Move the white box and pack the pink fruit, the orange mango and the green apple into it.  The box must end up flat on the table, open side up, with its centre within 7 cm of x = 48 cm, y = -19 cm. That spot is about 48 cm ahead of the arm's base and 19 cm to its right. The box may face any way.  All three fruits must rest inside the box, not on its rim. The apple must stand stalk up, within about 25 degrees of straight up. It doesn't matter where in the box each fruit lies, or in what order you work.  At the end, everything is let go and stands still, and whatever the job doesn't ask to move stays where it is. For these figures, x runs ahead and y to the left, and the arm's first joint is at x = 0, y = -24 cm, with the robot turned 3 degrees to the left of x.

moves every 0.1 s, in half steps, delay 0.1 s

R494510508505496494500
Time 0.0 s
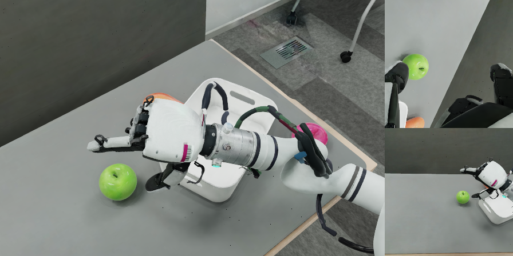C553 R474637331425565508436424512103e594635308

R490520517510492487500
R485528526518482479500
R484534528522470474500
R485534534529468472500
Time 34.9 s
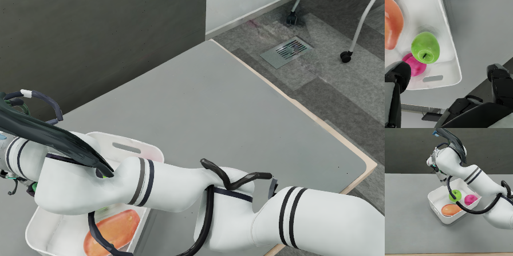C553 R430652337521592534414501551097e513618306

done
